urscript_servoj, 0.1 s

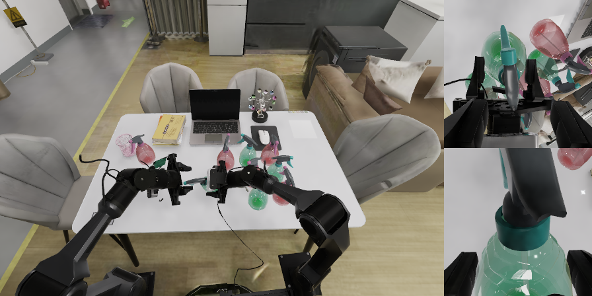R joints 32 98 -63 61 24 -108, 323 26 147, 32 68 -66, 92 -5 39, 68. L joints -24 76 -66 -23 51 -103, 279 98 256, 45 -52 -72, 87 7 49, 50. Camera -115 0 864, 66 -3 -75, -5 -100 0
servoj([0.5615, 1.7081, -1.1002, 1.0645, 0.4110, -1.8775]) # right
rq_move(62) # right
servoj([-0.4125, 1.3237, -1.1593, -0.4039, 0.8923, -1.7955]) # left
rq_move(114) # left

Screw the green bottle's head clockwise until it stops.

servoj([0.5804, 1.7136, -1.0757, 1.0132, 0.3653, -1.8750]) # right
rq_move(114) # right
servoj([-0.3893, 1.3984, -1.1944, -0.4616, 0.9965, -1.8234]) # left
rq_move(116) # left
